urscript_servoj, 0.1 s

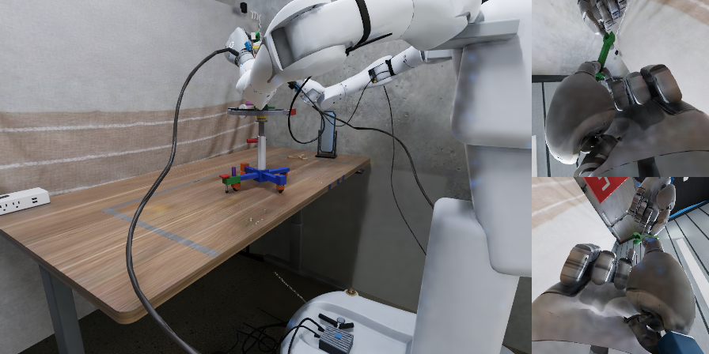R joints 21 -57 -102 -94 42 50 -24, 566 -15 473, -5 100 1, -92 -4 -38, 25, tips -49 -145 233, -46 -176 232, -20 -142 134, 1 -143 131, 21 -149 123. L joints -6 68 82 -113 -32 -32 38, 548 47 504, 13 -99 1, 92 13 37, 6, tips -60 157 215, -60 172 216, -32 149 122, -11 151 120, 9 157 112. Camera -16 916 329, 50 -82 -27, -85 -52 0
servoj([0.3668, -0.9980, -1.7739, -1.6421, 0.7326, 0.8790, -0.4242]) # right
rq_move(188) # right
set_thumb([-0.049, -0.145, 0.233]) # right
set_index([-0.046, -0.176, 0.232]) # right
set_middle([-0.020, -0.142, 0.134]) # right
set_ring([0.001, -0.143, 0.131]) # right
set_little([0.021, -0.149, 0.123]) # right
servoj([-0.1059, 1.1841, 1.4248, -1.9780, -0.5633, -0.5654, 0.6660]) # left
rq_move(238) # left
set_thumb([-0.060, 0.157, 0.215]) # left
set_index([-0.060, 0.172, 0.216]) # left
set_middle([-0.032, 0.149, 0.122]) # left
set_ring([-0.011, 0.151, 0.120]) # left
set_little([0.009, 0.157, 0.112]) # left

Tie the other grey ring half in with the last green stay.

servoj([0.3720, -0.9807, -1.7690, -1.6572, 0.7184, 0.8574, -0.4456]) # right
rq_move(181) # right
set_index([-0.045, -0.175, 0.232]) # right
rq_move(255) # left
